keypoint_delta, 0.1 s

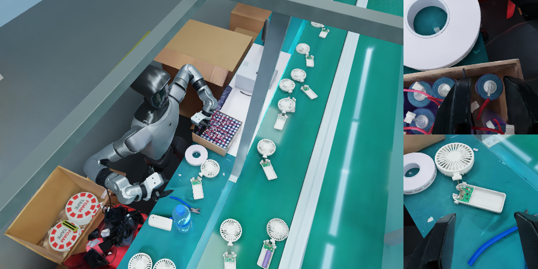R -131 940 374, 74 54 40, 45 4 -89, 42. L -22 1060 705, -40 80 -45, -74 0 67, 22. Camera 1128, 0 84 55, 100 0 0

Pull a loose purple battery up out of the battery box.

R500500500502500496498500504 L500501501495501504502502498
